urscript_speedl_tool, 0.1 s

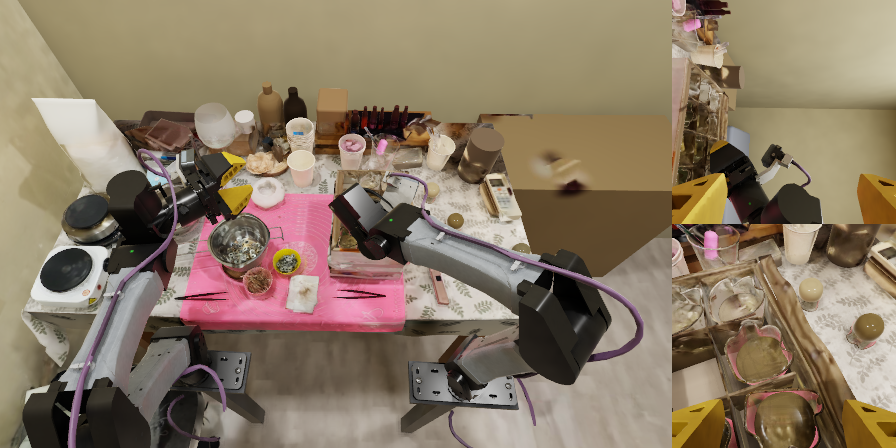R 123 660 461, 33 58 74, 92 -1 -40, 54. L -169 531 450, 79 1 61, -1 -100 2, 63. Camera 840, 0 84 55, 100 0 0

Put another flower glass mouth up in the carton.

speedl(in_tool([0.140, 0.122, 0.061, -0.12, -0.72, -0.87]), a=5) # right
rq_move(107) # right
speedl(in_tool([0.000, 0.000, 0.000, 0.00, 0.00, 0.00]), a=5) # left
rq_move(85) # left
